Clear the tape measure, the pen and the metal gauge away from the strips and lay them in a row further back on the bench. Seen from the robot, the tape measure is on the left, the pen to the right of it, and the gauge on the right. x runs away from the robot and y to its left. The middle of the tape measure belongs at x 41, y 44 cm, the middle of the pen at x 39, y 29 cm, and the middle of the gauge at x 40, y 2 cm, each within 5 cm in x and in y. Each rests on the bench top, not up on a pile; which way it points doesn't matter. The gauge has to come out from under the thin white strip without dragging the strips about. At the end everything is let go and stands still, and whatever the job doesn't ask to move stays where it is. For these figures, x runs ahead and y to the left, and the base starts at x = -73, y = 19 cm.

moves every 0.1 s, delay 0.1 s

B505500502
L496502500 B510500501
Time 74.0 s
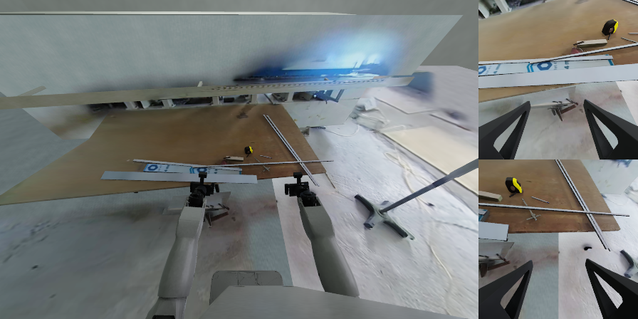C549 R585687362505564577599488503089e580654211 L445686361493561579599515498089e452654210 E500549

L496502500 B515500500
L498501500 B518500500
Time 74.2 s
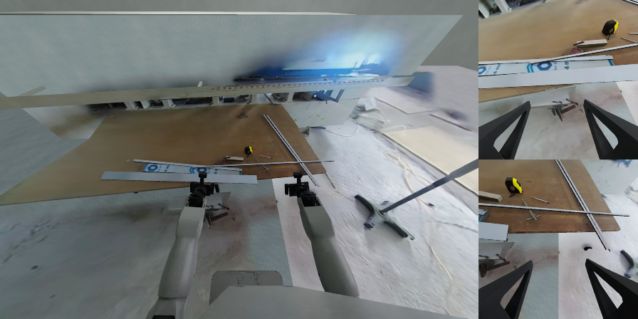C549 R585687362505564577599488503089e580654211 L445686361493561579599515498089e452654210 E500549

B519500500
B520500500
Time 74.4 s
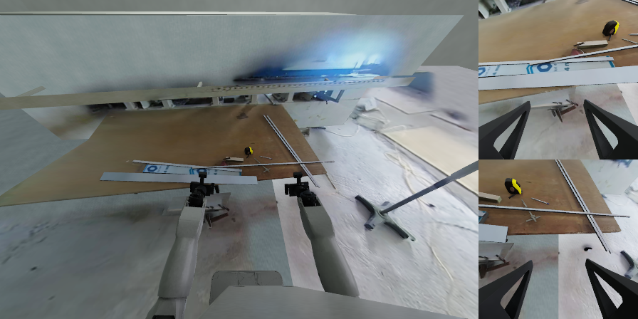C549 R585687362505564577599488503089e580654211 L445686361493561579599515498089e452654210 E500549

B520500500
B520500500
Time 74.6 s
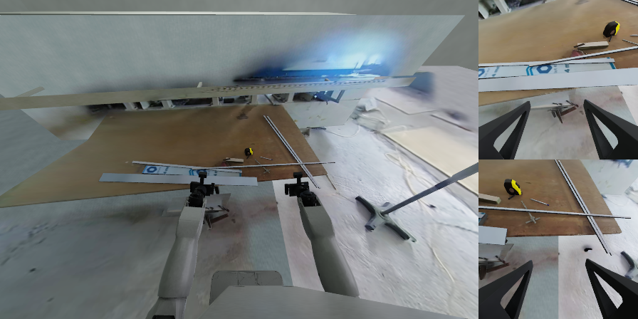C549 R585687362505564577599488503089e580654211 L445686361493561579599515498089e452654210 E500549

B520500500
B520500500
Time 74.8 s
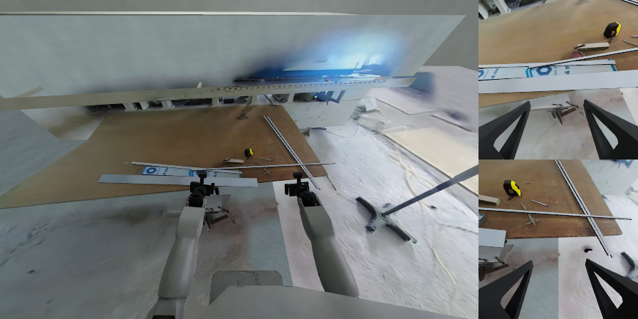C549 R585687362505564577599488503089e580654211 L445686361493561579599515498089e452654210 E500549

B520500500
B520500500
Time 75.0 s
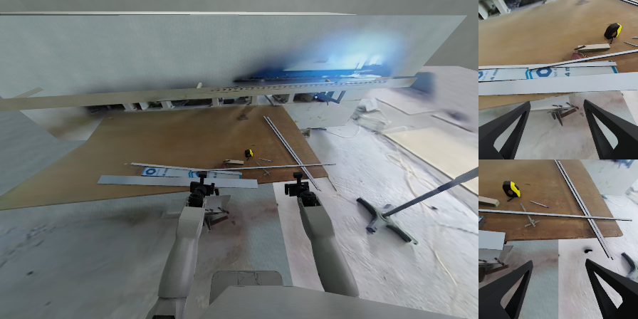C549 R585687362505564577599488503089e580654211 L445686361493561579599515498089e452654210 E500549

B520500500
B520500500
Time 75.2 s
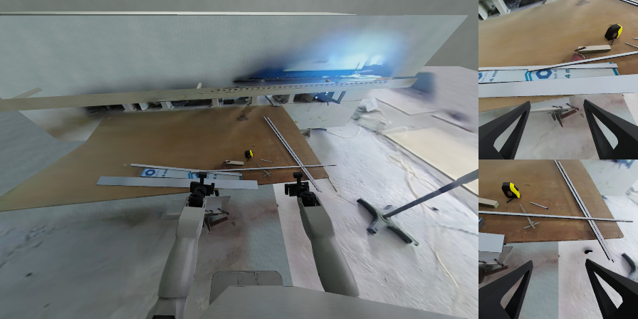C549 R585687362505564577599488503089e580654211 L445686361493561579599515498089e452654210 E500549

B520500500
B520500500
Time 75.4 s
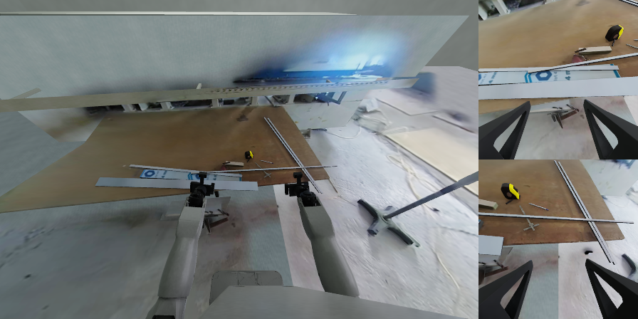C549 R585687362505564577599488503089e580654211 L445686361493561579599515498089e452654210 E500549

B520500500
B520500500
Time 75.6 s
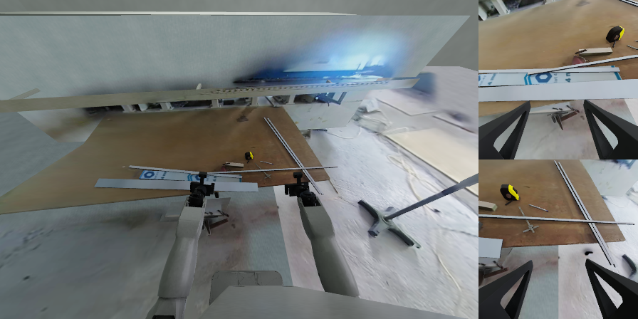C549 R585687362505564577599488503089e580654211 L445686361493561579599515498089e452654210 E500549

B520500500
B520500500
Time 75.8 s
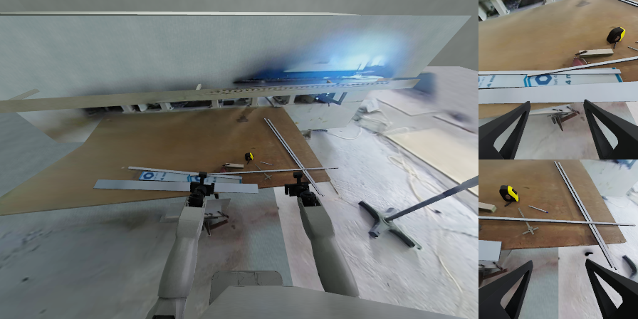C549 R585687362505564577599488503089e580654211 L445686361493561579599515498089e452654210 E500549

B520500500
B520500500
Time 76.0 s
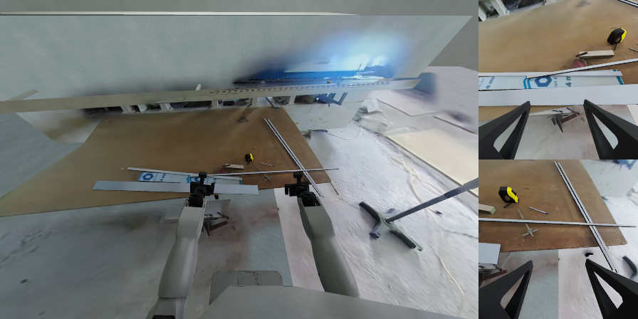C549 R585687362505564577599488503089e580654211 L445686361493561579599515498089e452654210 E500549

B520500500
B520500500
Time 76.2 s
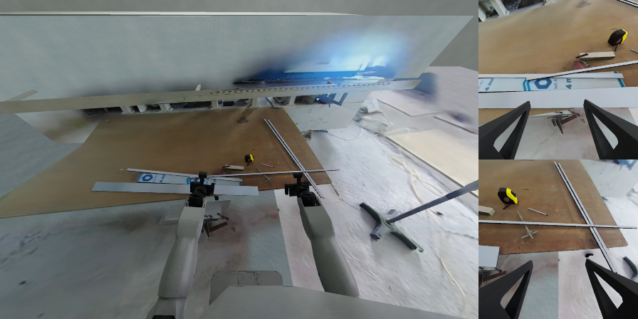C549 R585687362505564577599488503089e580654211 L445686361493561579599515498089e452654210 E500549

B520500500
B520500500
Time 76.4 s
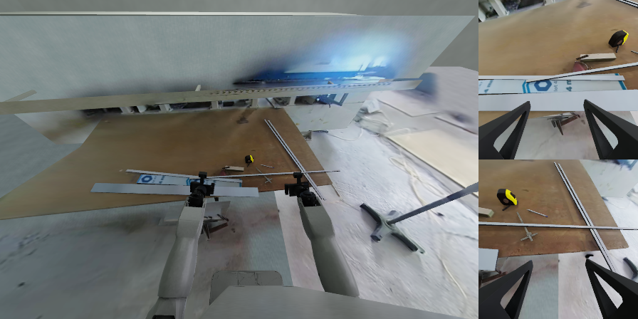C549 R585687362505564577599488503089e580654211 L445686361493561579599515498089e452654210 E500549

B520500500
B520500500
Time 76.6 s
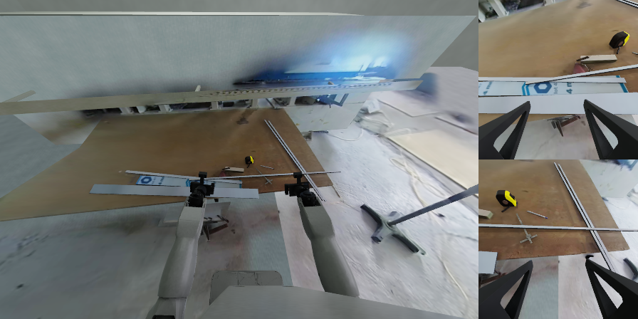C549 R585687362505564577599488503089e580654211 L445686361493561579599515498089e452654210 E500549

B520500500
B520500500
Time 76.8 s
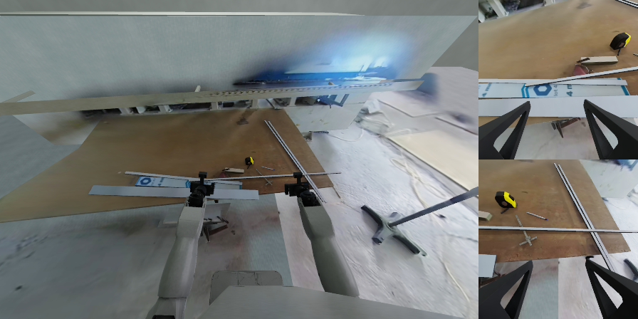C549 R585687362505564577599488503089e580654211 L445686361493561579599515498089e452654210 E500549

B520500500
B520500500
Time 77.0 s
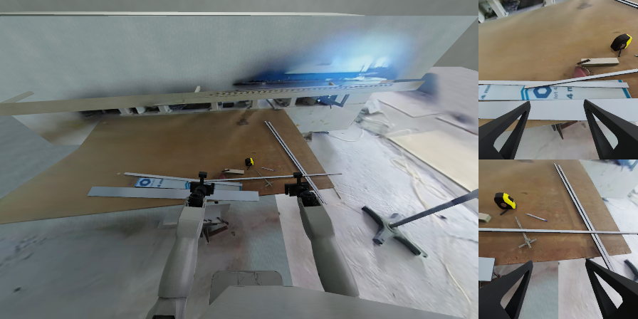C549 R585687362505564577599488503089e580654211 L445686361493561579599515498089e452654210 E500549

B519500500
B519500500
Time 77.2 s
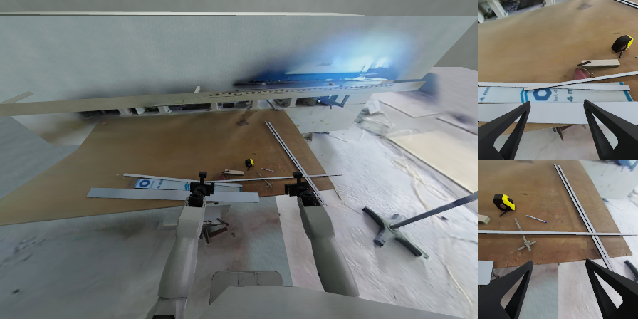C549 R585687362505564577599488503089e580654211 L445686361493561579599515498089e452654210 E500549

B520500500
B520500500
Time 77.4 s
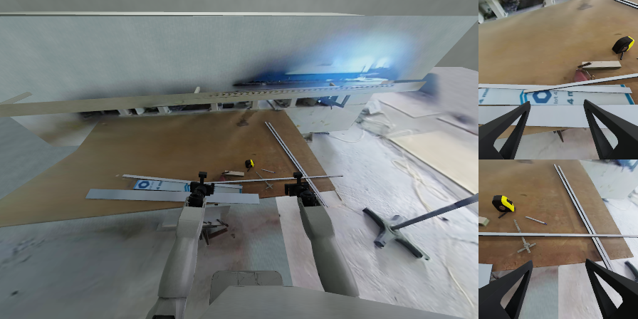C549 R585687362505564577599488503089e580654211 L445686361493561579599515498089e452654210 E500549

B520500500
B520500500
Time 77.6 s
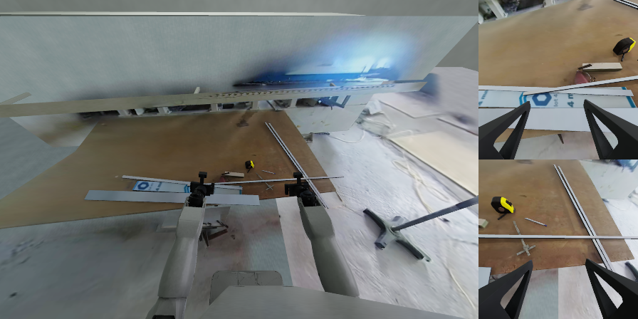C549 R585687362505564577599488503089e580654211 L445686361493561579599515498089e452654210 E500549

B520500500
B520500500
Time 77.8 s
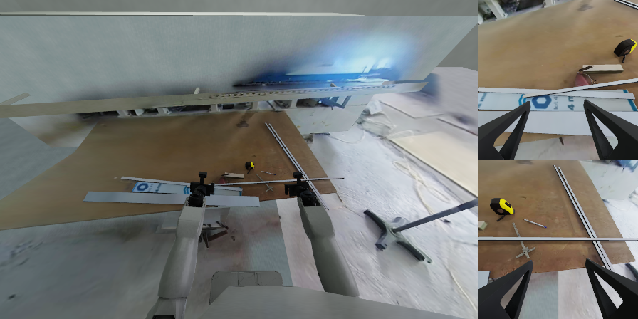C549 R585687362505564577599488503089e580654211 L445686361493561579599515498089e452654210 E500549

B520500500
B520500500
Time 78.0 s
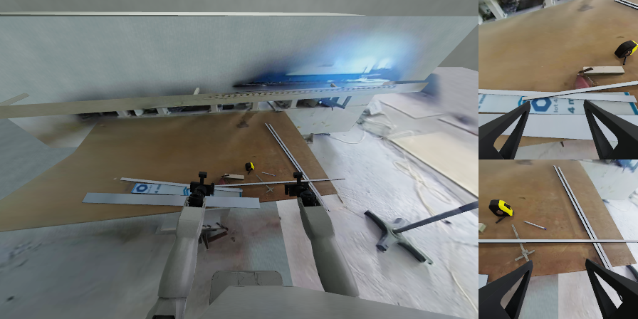C549 R585687362505564577599488503089e580654211 L445686361493561579599515498089e452654210 E500549

B520500500
B520500500
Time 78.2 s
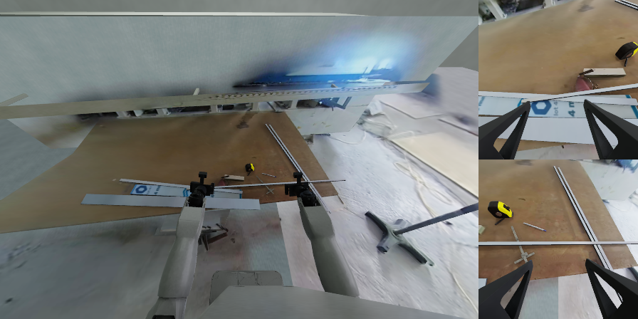C549 R585687362505564577599488503089e580654211 L445686361493561579599515498089e452654210 E500549

B520500500
B520500500
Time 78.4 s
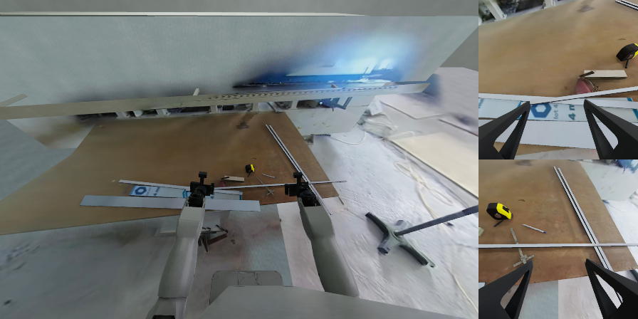C549 R585687362505564577599488503089e580654211 L445686361493561579599515498089e452654210 E500549

B520500500
B520500500
